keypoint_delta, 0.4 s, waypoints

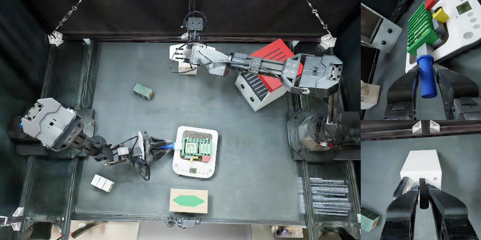R 29 843 517, -6 84 54, 100 9 -2, 9. L -45 940 199, 94 28 21, -6 72 -69, 20. Camera 990, 0 95 30, 100 0 0

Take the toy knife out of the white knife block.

R502458474503499501484498502 L500500499502485515499513488
